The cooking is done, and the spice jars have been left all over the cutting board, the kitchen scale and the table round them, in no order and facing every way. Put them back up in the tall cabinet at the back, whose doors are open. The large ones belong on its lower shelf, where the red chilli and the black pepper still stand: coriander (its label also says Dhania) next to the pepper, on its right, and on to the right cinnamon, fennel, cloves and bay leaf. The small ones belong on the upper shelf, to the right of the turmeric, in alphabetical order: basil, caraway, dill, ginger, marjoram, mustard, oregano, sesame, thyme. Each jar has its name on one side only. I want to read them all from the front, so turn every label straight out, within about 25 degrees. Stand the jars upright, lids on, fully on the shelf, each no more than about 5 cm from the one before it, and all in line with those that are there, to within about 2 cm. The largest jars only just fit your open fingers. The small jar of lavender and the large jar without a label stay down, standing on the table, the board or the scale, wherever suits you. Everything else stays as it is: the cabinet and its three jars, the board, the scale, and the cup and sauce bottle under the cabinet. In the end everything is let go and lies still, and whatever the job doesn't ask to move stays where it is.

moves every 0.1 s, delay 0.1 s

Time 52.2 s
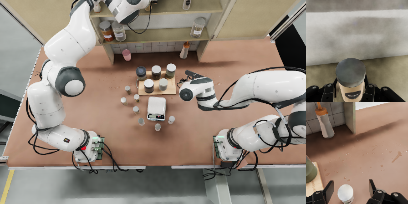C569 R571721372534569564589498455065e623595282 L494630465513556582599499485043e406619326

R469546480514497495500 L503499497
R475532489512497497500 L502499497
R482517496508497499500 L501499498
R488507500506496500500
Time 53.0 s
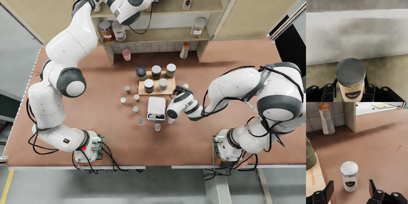C569 R563736365540557572588498453065e608603298 L496630464513555583599500485043e407619325

R496500497503496501500
R499501495
R502502496
R503501498
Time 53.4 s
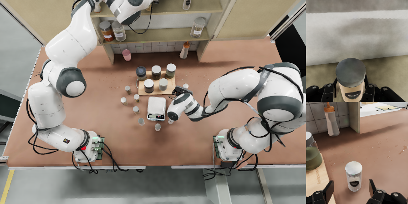C569 R561736365537555575590500456065e608603297 L495630464513555583599499485043e407619325

R503500500 L499502500
R502499501
R501498502
R501498502
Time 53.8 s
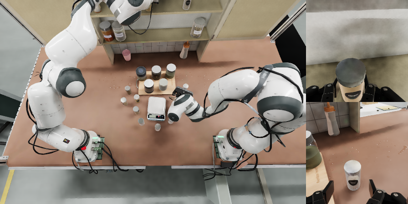C569 R562736364536555575590500456065e608603297 L495630464512555583599500485043e407619325

R501498502
R500498501
R500498501
R499498500
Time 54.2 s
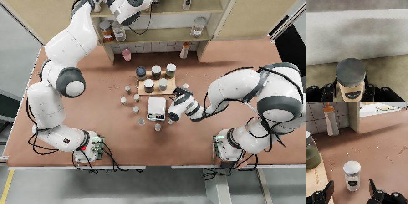C569 R562736365537555575590500456065e608603297 L495630464512555583599500486043e407619325

R499498500
hold
hold
hold
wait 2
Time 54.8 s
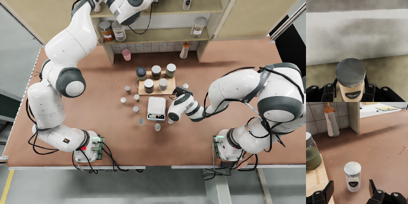C569 R562736365537555575590500456065e608602297 L495630464512555583599500485043e407619325

hold
R502507504 L499501498500500500522
R504513508 L498501496500500500522
R507525517 L496501493500500500522
R508538524 L494500490499499500515
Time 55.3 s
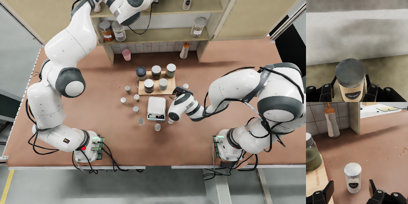C569 R563736366536554576590500457065e608603298 L495630464513554583599500485056e406618325

R510548528 L493501487
R511554530498502501500 L493501484
R508550529498503501500 L494500475
R506544527498503502500 L494500467
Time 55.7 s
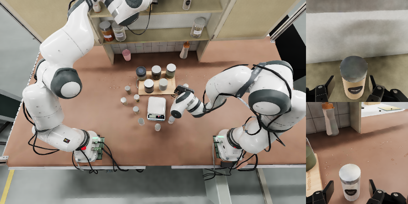C569 R567745373536553577591499458065e605606304 L494629461512554583599499486065e404615322

R502535521498503502500 L492499457
R500528516498502502500 L490498450
R498521511499502502460 L481503456496500502500
R497516507499502502460 L473508464492500503500
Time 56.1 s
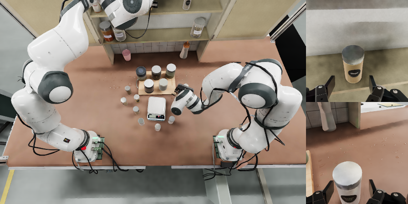C569 R570752378537554576590499457065e602611310 L493628450513554583599499486065e400608314

R497513505499502502460 L458519474488500502500
R497512505499501502472 L448528479484499502500
R498512504499501501478 L436534479482500502519
R498512504499502501478 L430535475481500502519
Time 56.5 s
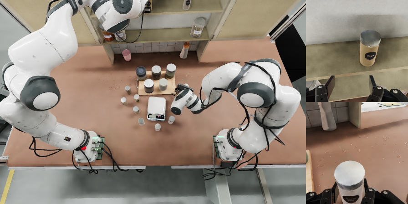C569 R569753379536554576590499457043e602612311 L483630444510561579599500487065e395602306

R499501502499502501478 L427535471482500502519
R501490499 L427533468483501502507
R503473496 L428532467483501501500
R504456494 L428532468483501501500
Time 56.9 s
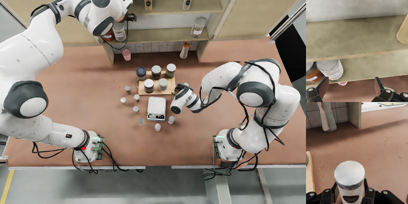C569 R569753381536555575590500456043e603612311 L457643438506576565599501490084e387596296

R505434505499497500490 L428531470483501500500
R508418514499493499490 L429531471483500500500
R513408522500491498490 L439526474483501500500
R517406526500490498490 L448522476484501500500
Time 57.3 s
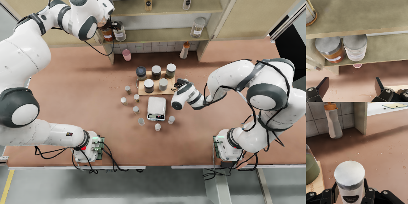C569 R566739386532556577592502461043e609606305 L433654431502585552600502493084e383594287

R518407526500489498490 L468514482486502499500
R517409526500488498490 L484507487488503498500
R516411525500488498490 L499501492492504497500
R515412525500489498490 L508496496495504497500
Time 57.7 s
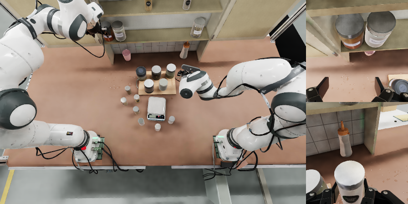C569 R568714398522555580596502472043e621597292 L418661426499591541600503495084e381593284

R513413525500489498490 L512493498497504496500
R510413526499489499490 L513493499497505496500
R507412529500489499490 L512493499497505496500
R505411532500490499490 L512493499497505497500
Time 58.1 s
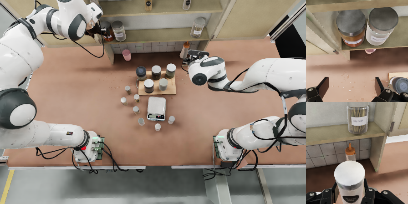C569 R571690408513555582599500484043e630593281 L418661425500592540600502495084e381593284

R504412533500490500490 L510492501498504498500
R502413534500490500490 L508493502
R501413535500490500490 L506496503
R501414535501491500490 L505500503
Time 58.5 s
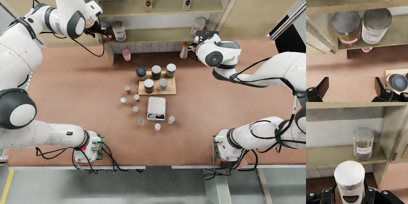C569 R573666419505556583600500494043e634592277 L419659424503592538600501492084e381593284

R501414535501493500490 L503503503
R499414535501495500490 L501504503
R497422532500496500490 L501504504
R494432529 L500502503
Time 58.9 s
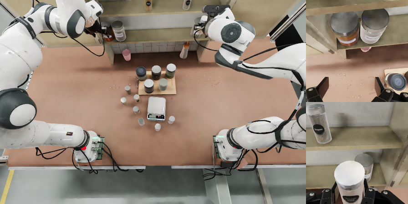C569 R576641431500555584600500500043e635592277 L420659424503593538600500491084e381593285

R492452523 L501501503
R490466517 L500500502
R490481510
R491489504
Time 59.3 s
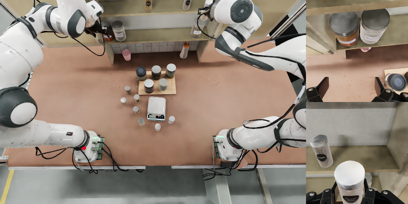C569 R577627437499554584600499501043e634593280 L420660425503593537600500491084e381593286

R492493500
R493494498
R494493497
R494493497
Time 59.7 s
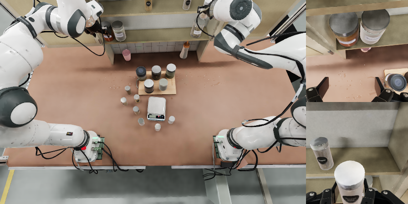C569 R576627439499554584600499501043e634593282 L420660425503593537600500491084e381593286

R495493497
R497496498
R499498499
hold
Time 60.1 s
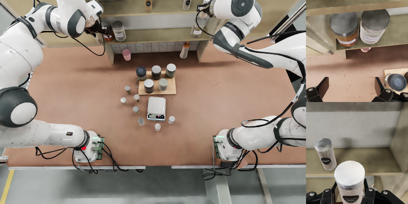C569 R575625438498555583600500502043e634593282 L420660425503593537600500491084e381593286

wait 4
R499501510 L502502494
R498500521 L505504488501501500500
R497501539 L512512472500506500500
R496502553 L518519455500510500500
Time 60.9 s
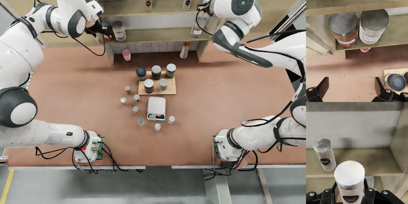C569 R575625440498556583600500502043e633593284 L421660425504593538599500490084e381593285

R495503563 L525527435500517500500
R495504568 L529531420501522500500
R495503562 L529534411501527500500
R497503555 L528535408502530500500
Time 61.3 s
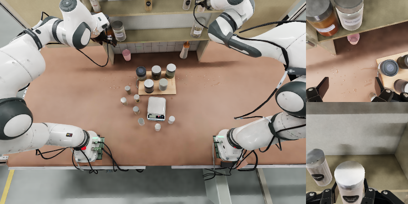C569 R574627455499557582600499502043e628596296 L431667411511593535596499472084e380592276

R498504539 L526536409502532500500
R500504526 L525537411502533500500
R501504512 L526538413500535501481
R503503504 L527538415498536503481
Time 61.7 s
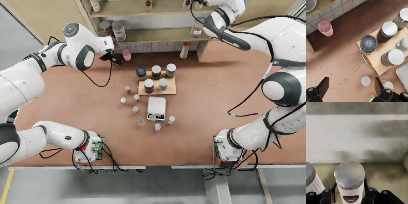C569 R574630465499557582600499502043e625601306 L442678386523593529580499440084e376593261

R503501501 L528539418497536505481
R503501501 L529539420495536507495
R503501501 L529541420494536510500
R503501501 L528542420493536513500
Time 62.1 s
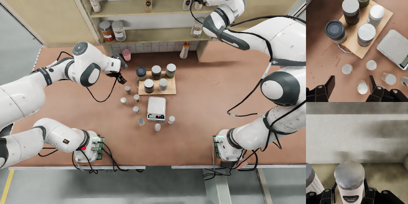C569 R574630466499557582600499502043e624601307 L452690362526595516552500415065e371594256

R503501501 L529543421494534514500
R503501501 L529546424495533516500
R504501500 L529551428497531517500
R503502499 L528555431498530517500
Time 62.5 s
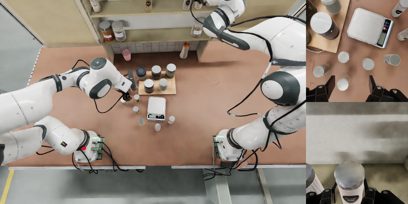C569 R574630466498556583600499503043e625601307 L462702338517598503519500402065e371594257

R502501499 L526559435499527516500
R501501498 L526561438500524514500
R501501497 L525558448501515509500
R501501497 L524555454501507505500
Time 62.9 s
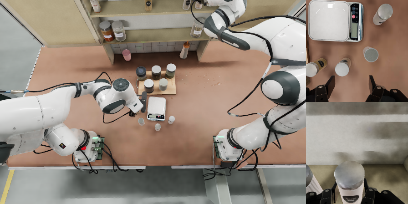C569 R574630467498555583600500503043e625601307 L471718317503600499491500400065e378593264

R501501497 L517543468501502503500
R501501497 L510533478
R501501497 L503519490
R501501497 L500509496
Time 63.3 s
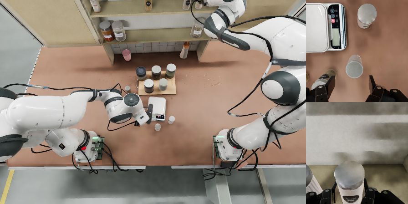C569 R574630467498555583600500502043e625601307 L476730306501600498486498401065e387593271

R501501498 L499504500
hold
hold
hold
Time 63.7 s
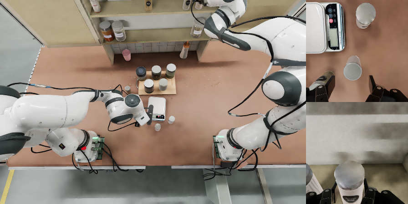C569 R574630466498555583600500503043e625601306 L477731305501600498486498401065e388593272

hold
hold
hold
L499501501
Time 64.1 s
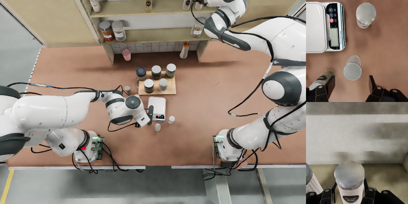C569 R574630466498555583600500503043e625601306 L477732305500600500487500401065e388593272

L499501502
L499501501
hold
hold
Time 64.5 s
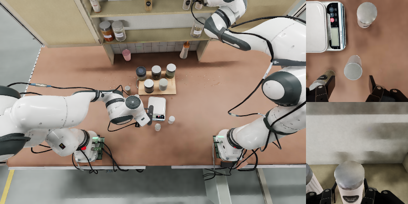C569 R574630466498555583600500503043e625601306 L477732305500600500487500401065e388593272

hold
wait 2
R500501498500500500522 L501507500
R501502496500500500522 L503515500
R502502493500500500522 L502527500
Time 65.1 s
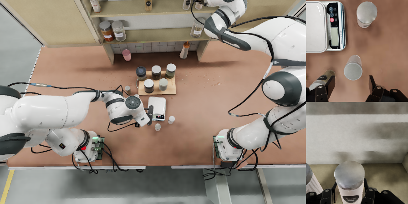C569 R575631466498555583600500502046e625601306 L477732305500600501487501401065e389593272

R503500490500500500516 L502537501
R502494484 L501540500
R502489478 L502538499
R502487464 L502530499
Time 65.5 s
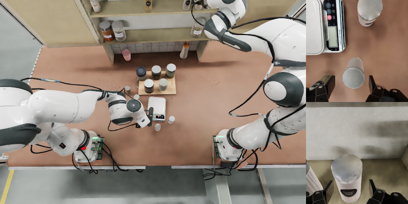C569 R575633464499557582600500501065e626600304 L477742306500600502486502401065e394594279

R502486452 L502522499
R504486448 L502511502499499500460
R506486448 L502504504500499500460
R519492457494499501500 L503499506500500500460
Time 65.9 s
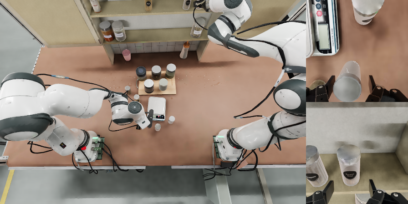C569 R576630453499557582600499501065e629596295 L476749304500600499486499401057e399597286

R531500467486499500500 L502497506500500500472
R547511472475498500520 L502497506500500500478
R559518475468497500520 L502497506500500500478
R566523477466497501520 L501486505500500500478
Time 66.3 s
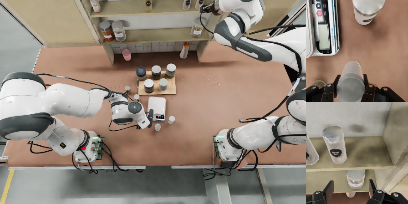C569 R587634440502571570600498499071e633593286 L477749305500600499487499401044e399597286

R567523481466497502507 L500475503
R558521487474496502500 L498457500500496501490
R549519494481496503500 L495441498501493501490
R530515504491496503500 L500431507502477501490
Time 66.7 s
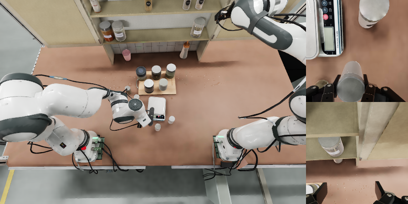C569 R610643429503592540600497499084e636593286 L478745306500600498490498401044e397596284

R517511508497497503500 L505428516502462501490
R504504511500497503500 L515443527502446501490
R497499511501496503500 L524461533500437500490
R495496511502496503500 L531481537498432500490
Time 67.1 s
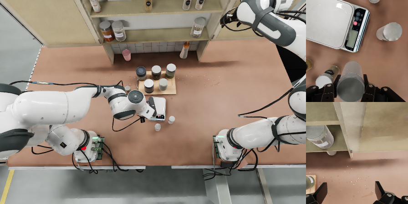C569 R618648427503594533600497499084e636594287 L481726313501600502529501404044e390593274

R495495511502496504500 L534496541497430501490
R495495511502497504500 L537510541496430501490
R495495511503497504500 L540519541495429500490
R497494512503498503500 L537524535494435500490
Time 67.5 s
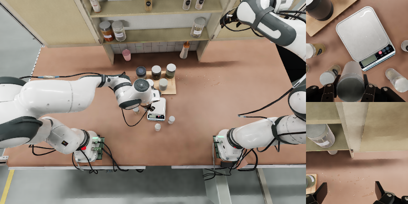C569 R617648427501594533600498501084e637594287 L489722326502600504585501447044e394595282

R498495511503498502500 L532526530495441500490
R498497508 L523521519496456501490
R497498506 L517516509497469501490
R497498504 L511507500499483501490
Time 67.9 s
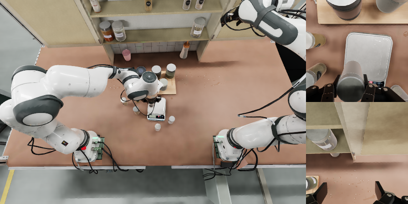C569 R617647429499594535600500503084e637594288 L497730337501600500600499503044e402600297

R497499502 L507501496500491501490
L505497495500496501490
L503497495
L502497496
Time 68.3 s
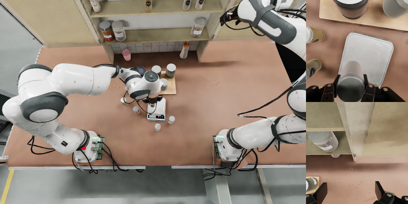C569 R616647430499593536600500503084e636594289 L499731337501600499599499513044e404602299

L501498496
L501498496
L500498496
L499498498
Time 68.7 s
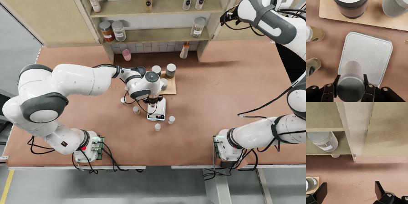C569 R616647430499593536600500503084e636594289 L499731336501600500599499514044e405602299

hold
hold
hold
hold
